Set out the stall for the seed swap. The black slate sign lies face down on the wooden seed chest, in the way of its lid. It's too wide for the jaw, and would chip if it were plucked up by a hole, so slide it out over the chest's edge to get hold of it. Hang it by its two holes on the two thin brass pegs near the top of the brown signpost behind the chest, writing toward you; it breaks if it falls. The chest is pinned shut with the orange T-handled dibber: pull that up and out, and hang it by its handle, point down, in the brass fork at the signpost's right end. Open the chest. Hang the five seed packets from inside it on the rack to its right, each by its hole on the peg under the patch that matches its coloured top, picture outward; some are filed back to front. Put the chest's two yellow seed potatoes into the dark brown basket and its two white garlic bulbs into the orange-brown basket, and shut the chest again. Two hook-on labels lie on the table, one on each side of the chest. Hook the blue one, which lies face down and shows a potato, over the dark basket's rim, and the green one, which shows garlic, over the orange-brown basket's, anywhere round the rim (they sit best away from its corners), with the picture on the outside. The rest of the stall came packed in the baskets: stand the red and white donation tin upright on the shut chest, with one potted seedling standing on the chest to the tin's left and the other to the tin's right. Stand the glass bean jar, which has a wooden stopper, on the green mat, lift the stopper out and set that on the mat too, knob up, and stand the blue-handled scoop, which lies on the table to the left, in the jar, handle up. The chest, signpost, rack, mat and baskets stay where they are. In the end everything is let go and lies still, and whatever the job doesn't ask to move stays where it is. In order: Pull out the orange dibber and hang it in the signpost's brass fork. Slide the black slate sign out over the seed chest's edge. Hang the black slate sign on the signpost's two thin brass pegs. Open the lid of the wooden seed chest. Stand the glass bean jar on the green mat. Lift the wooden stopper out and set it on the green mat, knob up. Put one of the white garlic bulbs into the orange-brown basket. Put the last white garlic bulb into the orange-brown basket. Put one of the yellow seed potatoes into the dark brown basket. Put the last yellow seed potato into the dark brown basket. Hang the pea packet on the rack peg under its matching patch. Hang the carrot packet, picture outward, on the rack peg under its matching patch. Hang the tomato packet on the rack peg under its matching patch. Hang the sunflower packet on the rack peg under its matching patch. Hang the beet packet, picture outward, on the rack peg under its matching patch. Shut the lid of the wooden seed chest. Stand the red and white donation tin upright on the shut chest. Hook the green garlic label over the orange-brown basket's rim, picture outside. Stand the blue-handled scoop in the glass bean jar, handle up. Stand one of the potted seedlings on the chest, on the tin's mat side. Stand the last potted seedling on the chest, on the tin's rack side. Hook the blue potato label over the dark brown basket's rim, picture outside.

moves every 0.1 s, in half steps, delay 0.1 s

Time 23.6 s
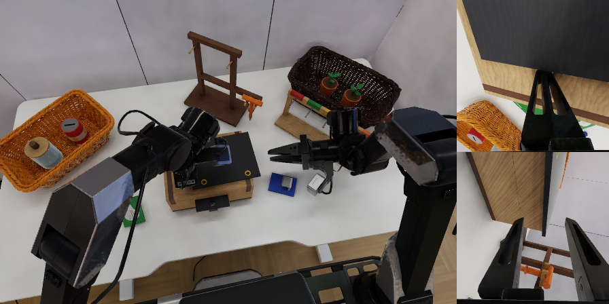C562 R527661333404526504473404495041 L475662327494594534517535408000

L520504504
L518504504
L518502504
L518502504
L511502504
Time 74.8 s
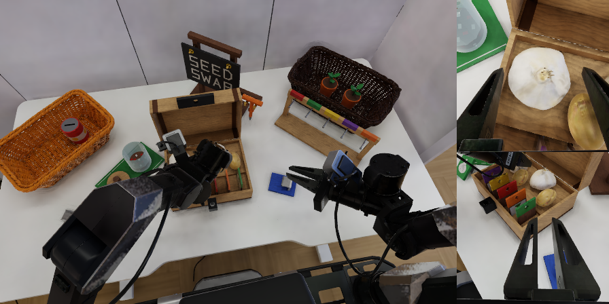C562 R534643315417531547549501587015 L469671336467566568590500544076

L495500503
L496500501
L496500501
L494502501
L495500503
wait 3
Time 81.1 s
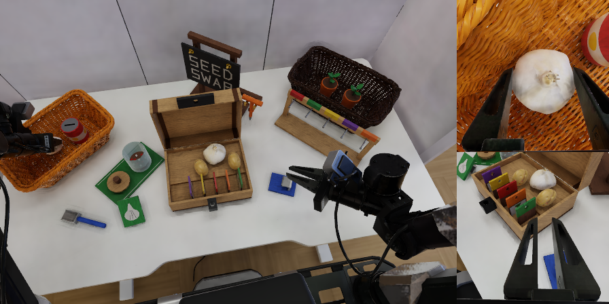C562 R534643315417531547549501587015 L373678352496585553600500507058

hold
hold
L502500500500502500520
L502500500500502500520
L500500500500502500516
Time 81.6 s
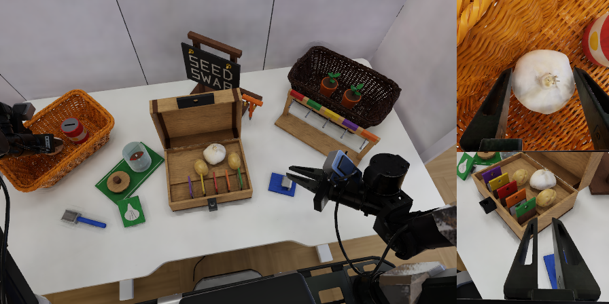C562 R534643315417531547549501587015 L373678352497585553600500507067

hold
hold
hold
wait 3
L506466479
L510434459
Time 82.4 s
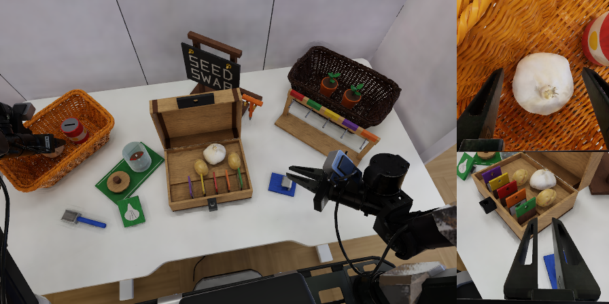C562 R534643315417531547549501587015 L373678351497585553600500506076

L539416451
L565420452506496501500
L580446459
L580462467502500500500
L571468472
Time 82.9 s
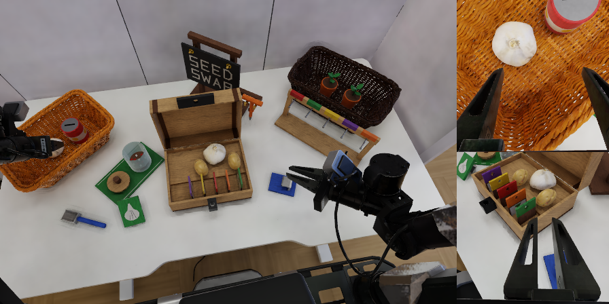C562 R534643315417531547549501587015 L384661341496583555600500508076

L549482479
L554482486502500500500
L564482486502496500500
L581482482502498500500
L557484489
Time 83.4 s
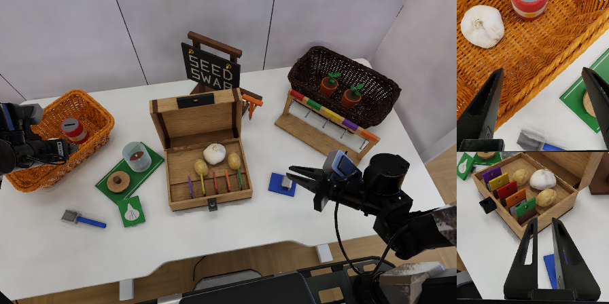C562 R534643315417531547549501587015 L397657336494583555599499512076

L557490491
L567492493502498502500
L586496491502498502500
L562494494
L558496495
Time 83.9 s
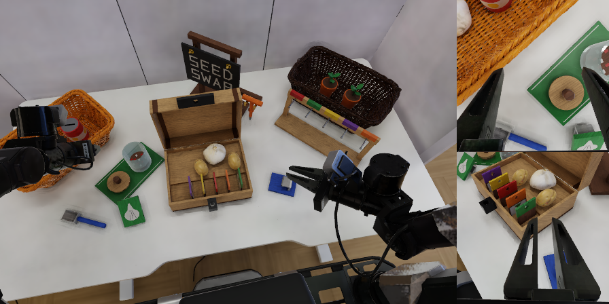C562 R534643315417531547549501587015 L412655334492582556599500515076

L564500497502496500500
L584502497
L564500497502502500500
L560502498502500500500
L567504499504498501500
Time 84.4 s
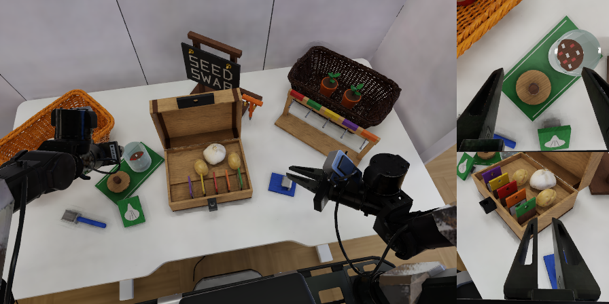C562 R534643315417531547549501587015 L426655333490581557598500518076

L586506501504500501500
L562506498
L561510500
L567508503502498502500
L585510503502498502500
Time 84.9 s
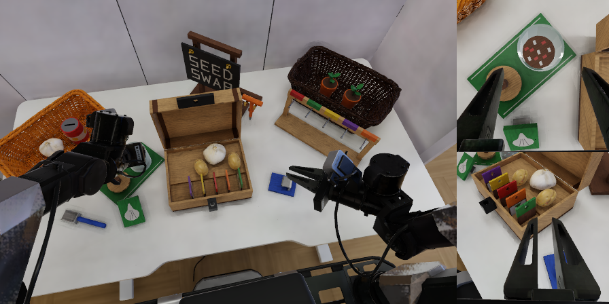C562 R534643315417531547549501587015 L440656333487580559598500521076

L563508501
L561508502502502500500
L567508503502496500500
L585510503502500500500
L563510503
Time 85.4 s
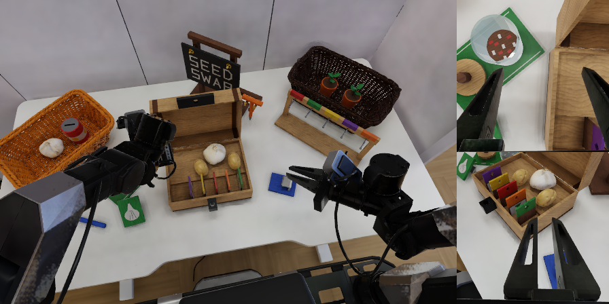C562 R534643315417531547549501587015 L455658334485579560597500525076

L559508502502500500500
L567508501502496500500
L585512503502500502500
L561512500
L561510502502500500500
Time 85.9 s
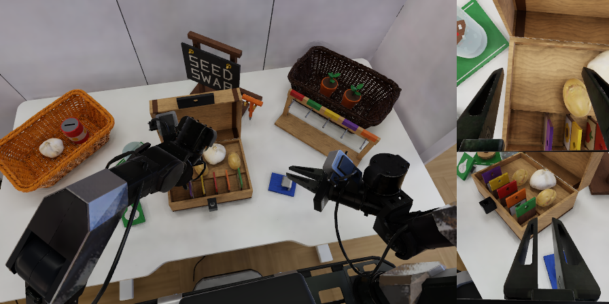C562 R534643315417531547549501587015 L471660335483578560596500527076

L567508501504496501500
L577506501
L564512499
L549508502502500500500
L542504502
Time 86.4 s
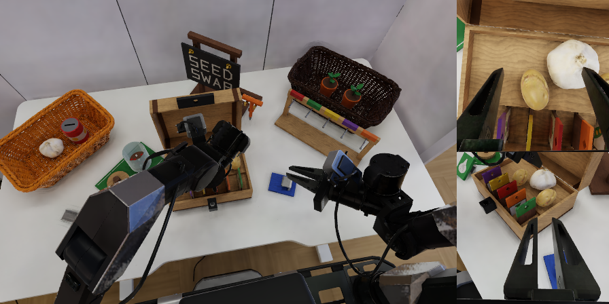C562 R534643315417531547549501587015 L484662336481577561596500529076

L541504500502500500500
L535504499
L527504497
L523502499
L523502499500498500500
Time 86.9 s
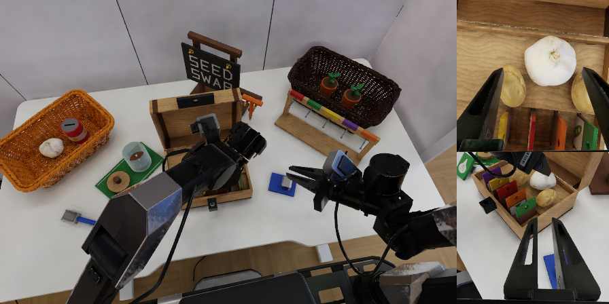C562 R534643315417531547549501587015 L490663336481576562595500530076

L523502499
L523504497
L519504498
L513502497
L509500498
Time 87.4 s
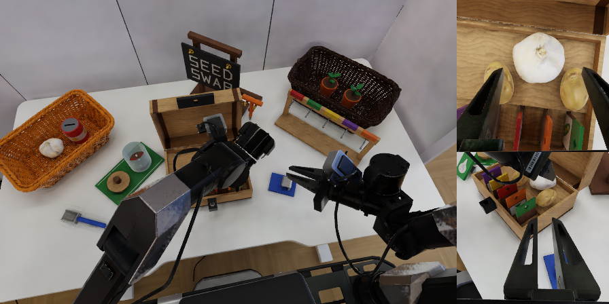C562 R534643315417531547549501587015 L494663336480576561595500531076

L505500497
L507500497
L505500495
L505500497
L505500497
hold
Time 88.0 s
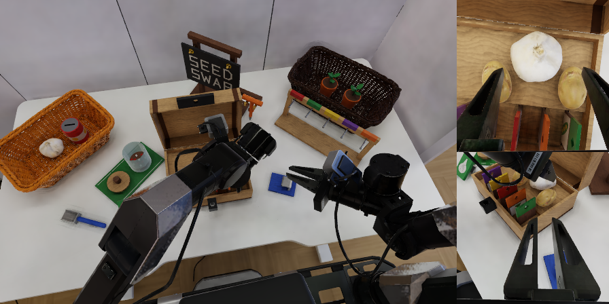C562 R534643315417531547549501587015 L494663336480576562595500531076

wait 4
L496514511
L494526519
L492530521
L486530520
L489522516
